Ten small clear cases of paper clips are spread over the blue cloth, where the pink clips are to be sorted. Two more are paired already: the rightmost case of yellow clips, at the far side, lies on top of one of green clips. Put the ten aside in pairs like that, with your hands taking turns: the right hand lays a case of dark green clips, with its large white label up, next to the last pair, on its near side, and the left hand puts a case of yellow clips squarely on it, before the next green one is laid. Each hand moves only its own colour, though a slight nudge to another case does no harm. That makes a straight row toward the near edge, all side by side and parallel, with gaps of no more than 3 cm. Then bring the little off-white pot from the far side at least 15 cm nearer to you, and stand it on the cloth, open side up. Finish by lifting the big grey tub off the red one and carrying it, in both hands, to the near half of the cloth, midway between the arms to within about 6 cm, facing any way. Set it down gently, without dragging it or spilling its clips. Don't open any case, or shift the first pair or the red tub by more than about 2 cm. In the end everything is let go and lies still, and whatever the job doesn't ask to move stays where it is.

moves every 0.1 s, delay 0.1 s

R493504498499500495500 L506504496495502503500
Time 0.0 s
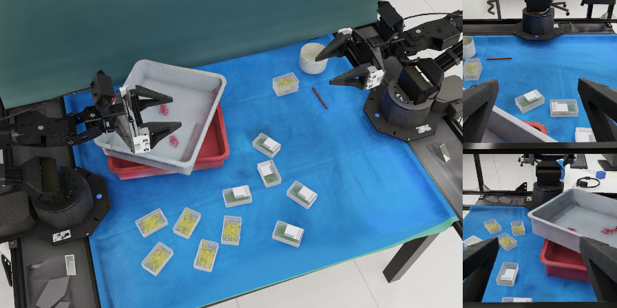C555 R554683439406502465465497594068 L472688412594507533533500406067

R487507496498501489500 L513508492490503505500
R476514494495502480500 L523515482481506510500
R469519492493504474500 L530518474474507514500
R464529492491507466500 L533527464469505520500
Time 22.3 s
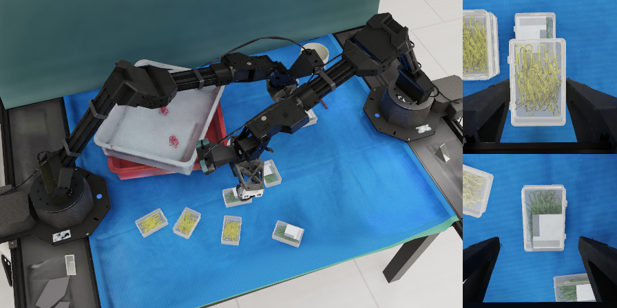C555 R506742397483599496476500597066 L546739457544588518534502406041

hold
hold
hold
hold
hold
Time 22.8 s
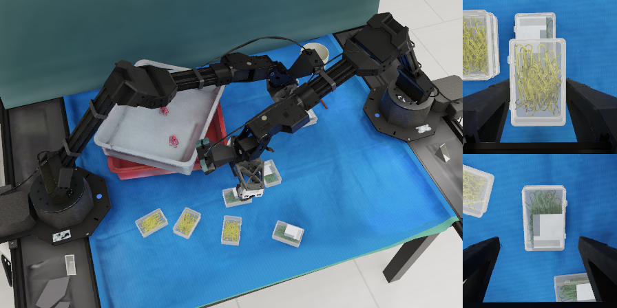C555 R506742397483598496477500597066 L546739457544588518534502406041

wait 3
R501518504500500498500 L509511504499499501490
R502535507501500497500 L518522508498499502490
R503545508501501497500 L518537508498499503490
R502550510502501497500 L514545506497499503490
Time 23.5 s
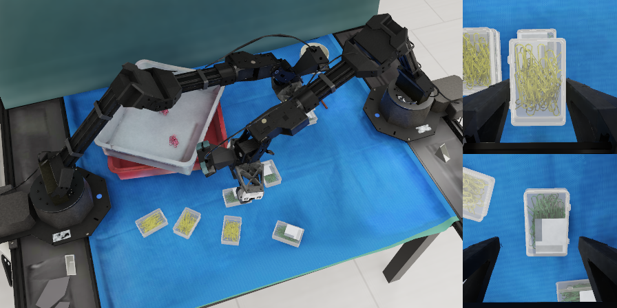C555 R506746396483598496476500597066 L551740459545587518534502406041

R502542509502501497500 L506539503498499503490
R502535508501501497500 L499533500498499504490
R502523508501501497467 L497527498498499503490
R502516507501501498467 L498525499
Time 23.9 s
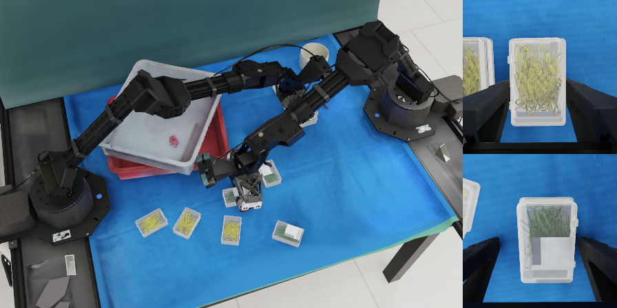C555 R506756396483599496476500597060 L553748461543588517534501406041

R502513507501501498479 L498522498499499502514
R502512507501501498492 L496522497498499503511
R502512507501501497492 L495520497498499504508
R503512507502501497492 L495520497498499504500
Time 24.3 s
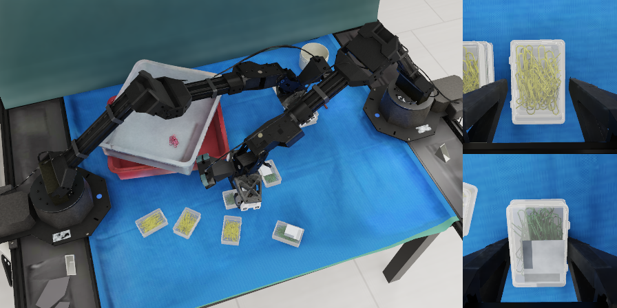C555 R506756397483598496476500597042 L554749461545588518535501406051

R501496505501501499490 L497502498499500502500
R499480503500500500490 L500483499499500500500
R513475501 L493464492500499501500
R525472498501500500490 L486448485
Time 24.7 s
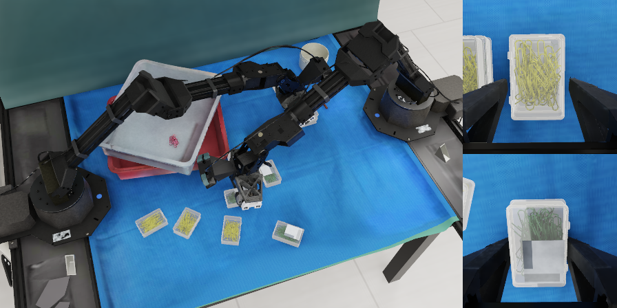C555 R507755397484599497476500597042 L553748460542589517535501406051

R547479495502499500490 L470445469500498500505
R566487490502497500490 L458455455500498500505
R574490492502496501490 L451467442500498500508
R573491498502496501490 L448472438500498500506
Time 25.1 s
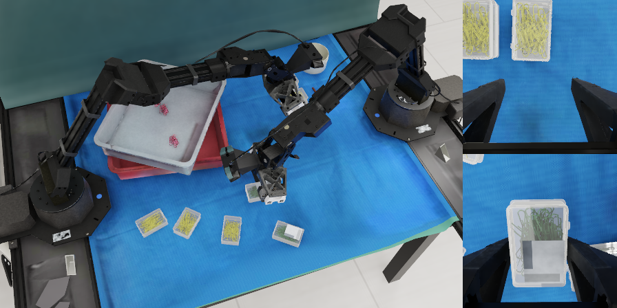C555 R523748396484599498477498597042 L541731452542589519539501408057

R567493511503496500490 L445478439500498501508
R562493520503496500490 L443481441501498501506
R553494530504497500490 L441485442501498502500
R546496536503497500490 L441488442501498502500
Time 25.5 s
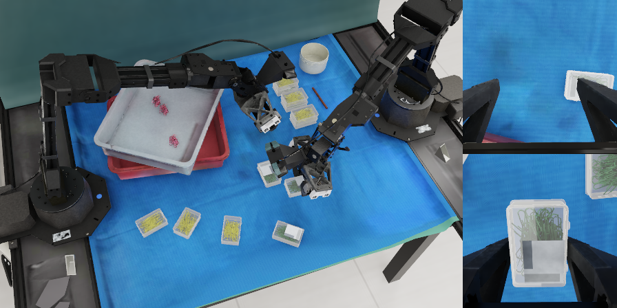C555 R546744400483599499473496596042 L522720432542588521544500410065

R537497548503497500490 L440493443501498502500
R532497557504497500490 L438497443501499503500
R522498568504497500490 L437502445501499503500
R514499574504498499490 L436506447501498504500
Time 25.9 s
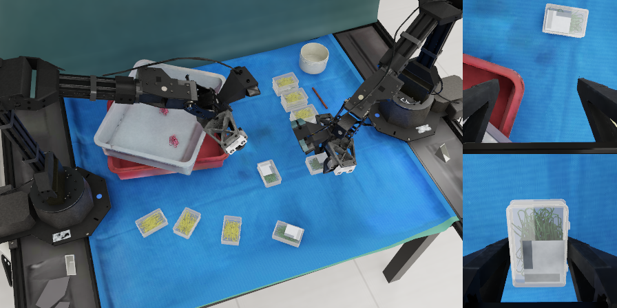C555 R559740416481598500468493595042 L502714413543587523548500412066

R507503573503499499490 L437513450501498504500
R505508569503500498490 L438519453502499505500
R502516548 L440527458502499505500
R500522528501500499490 L441532461503499505500
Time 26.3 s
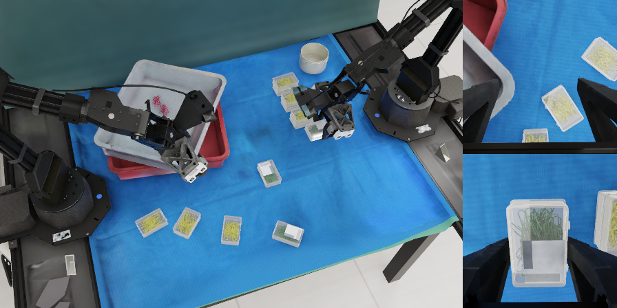C555 R560739440479598503467490594042 L481714395542587524553498415066

R501519511 L445540469504500505500
R502514505 L450544474504501505500
R504510504502500496490 L454555482505501506500
R505509503502500496490 L456562486506501507500
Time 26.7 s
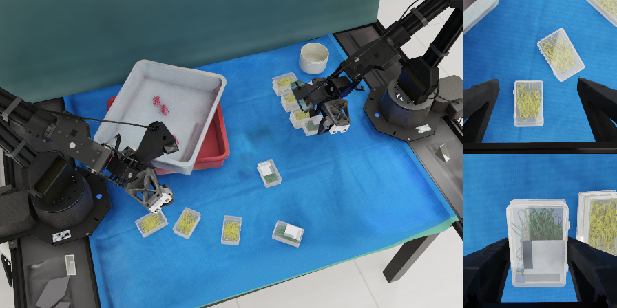C555 R558742444477597502466490594042 L463724383542588524556496417066

R505509503502500496490 L470554491505502505500
R504508502501500497490 L483543494504502503500
R503506502 L492528500505502503500
R502504501 L494518503505502504500
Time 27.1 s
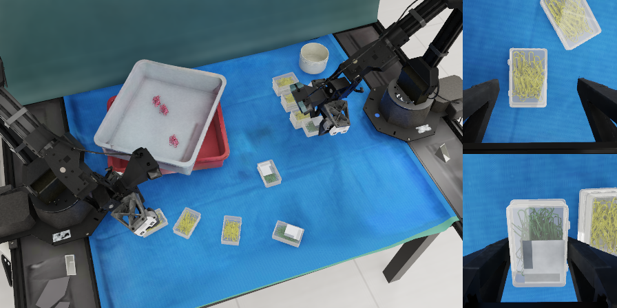C555 R559744445479598503466490594041 L456738377542588524557495418066

R502503501 L494512505505502504500
L493512506505501505500
L493512505505501505500
L493512505506501505500
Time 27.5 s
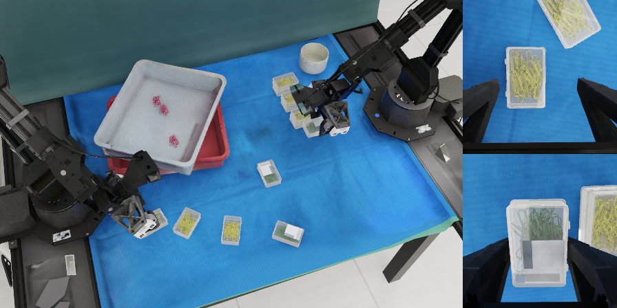C555 R560744445480598503466490594041 L456740377542588524556496417066

L495508504504501503500
L497505502503501502500
L498502501
hold
